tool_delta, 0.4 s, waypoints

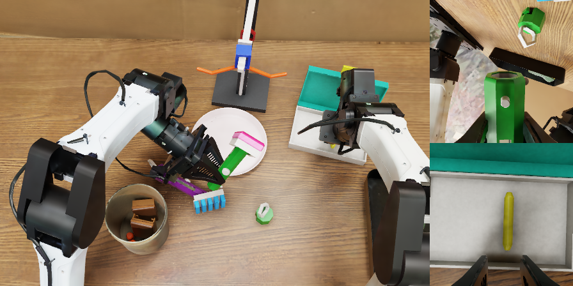R 289 780 428, 13 91 40, 98 -4 -22, 27. L 21 712 295, 76 49 -44, 28 36 89, 24. Camera 867, 1 89 46, 100 -1 0

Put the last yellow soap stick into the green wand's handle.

R484503516503495503500 L500500500500500500476
